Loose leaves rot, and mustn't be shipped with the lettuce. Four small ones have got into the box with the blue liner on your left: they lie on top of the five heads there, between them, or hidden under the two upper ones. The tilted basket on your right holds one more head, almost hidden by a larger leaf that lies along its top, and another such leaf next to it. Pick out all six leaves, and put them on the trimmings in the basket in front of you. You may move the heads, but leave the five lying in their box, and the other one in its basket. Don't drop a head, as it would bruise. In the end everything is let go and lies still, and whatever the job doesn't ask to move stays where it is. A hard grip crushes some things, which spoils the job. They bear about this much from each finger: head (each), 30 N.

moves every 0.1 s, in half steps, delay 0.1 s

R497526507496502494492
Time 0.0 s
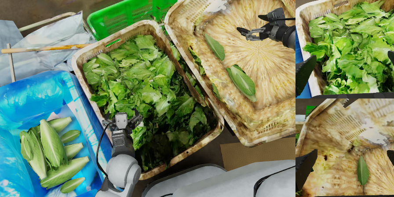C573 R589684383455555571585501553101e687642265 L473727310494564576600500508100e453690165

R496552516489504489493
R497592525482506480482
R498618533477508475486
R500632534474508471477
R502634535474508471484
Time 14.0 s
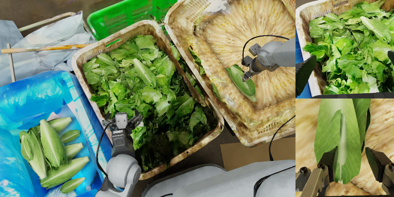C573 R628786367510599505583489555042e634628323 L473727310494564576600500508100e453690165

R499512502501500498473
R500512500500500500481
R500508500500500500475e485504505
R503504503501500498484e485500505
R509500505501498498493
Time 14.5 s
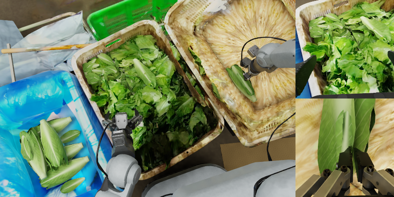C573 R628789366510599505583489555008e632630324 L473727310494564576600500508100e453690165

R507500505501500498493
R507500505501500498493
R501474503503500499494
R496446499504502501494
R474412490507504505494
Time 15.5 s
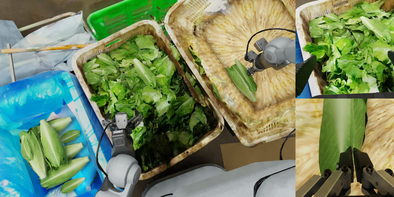C573 R619762362507599512586488550007e639607316 L473727310494564576600500508100e453690165

R486474491
R495490496
hold
hold
hold
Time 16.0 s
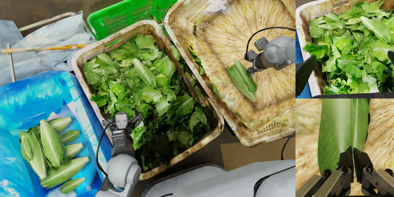C573 R618759361507599512585488551007e638603315 L473727310494564576600500508100e453690165

hold
hold
hold
hold
R483478494503500503494
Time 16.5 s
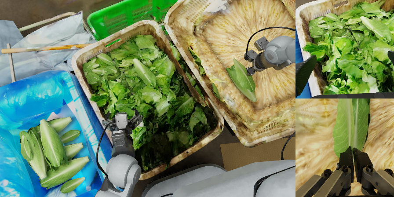C573 R618758361507599512585488551007e638601314 L473727310494564576600500508100e453690165

R468456488505500504494
R448424480508500507494
R438404473511498511494
R428394469512498513494
R427396466510498512494e514426435
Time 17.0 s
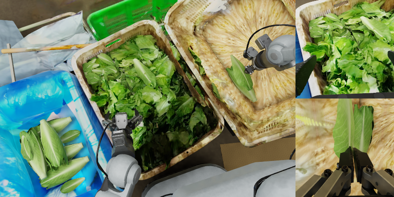C573 R607742357501598519586489550007e641590306 L473727310494564576600500508100e453690165

R425396468511496511494e507430434
R428394469511496511494
R417404465513498511494
R406412465513498511494
R392434458507496511494
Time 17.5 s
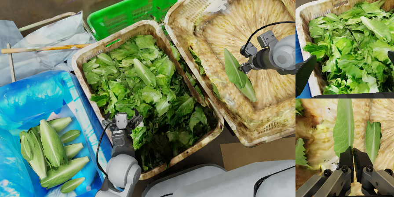C573 R588716349492595529587493549007e643575291 L473727310494564576600500508100e453690165

R386448462504496512494
R379470459502494511494
R376484460500496511494
R374500455498496510494e457518552
R375504458499496508494e461532560
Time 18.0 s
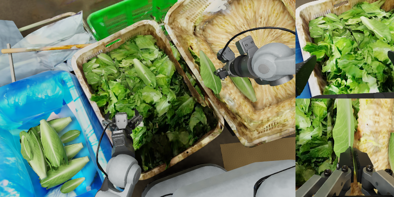C573 R559706340482593531586500550007e634571291 L473727310494564576600500508100e453690165

R374522455498496512494
R376536460498496512494
R400570465489496502494e430574589
R414592472482496496494e437606600
R434612482479498494494
